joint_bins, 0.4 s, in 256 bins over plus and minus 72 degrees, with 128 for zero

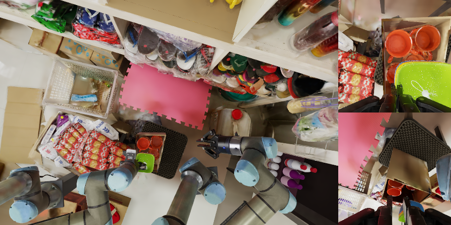R joints 40 -122 119 -54 -64 -156, 269 -404 308, 3 66 -75, -99 -11 -13, 19. L joints 6 -78 95 -110 -90 108, 189 -85 221, 0 -7 -100, -19 -98 7, 2. Camera 373 -228 1202, 6 -5 -100, -8 -100 4

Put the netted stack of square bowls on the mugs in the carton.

128 128 128 128 128 128 55 128 129 129 126 128 128 0
